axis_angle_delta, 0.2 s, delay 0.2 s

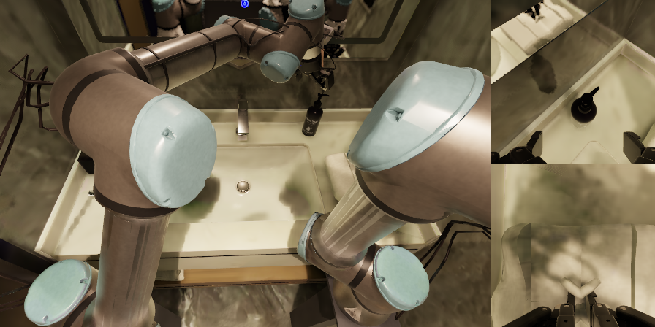R 366 -456 80, 0 -7 -100, -3 100 -7, 16. L 575 -257 260, 31 -31 -90, -71 -71 0, 88. Camera -111 -1 763, 60 -5 -80, -4 -100 3

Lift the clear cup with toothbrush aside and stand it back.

right position: 0.0 0.0 0.0; rotation: 0.93 0.36 0.07 0.1; gripper: 0.0
left position: -0.5 0.8 0.7; rotation: 0.47 0.85 -0.23 0.2
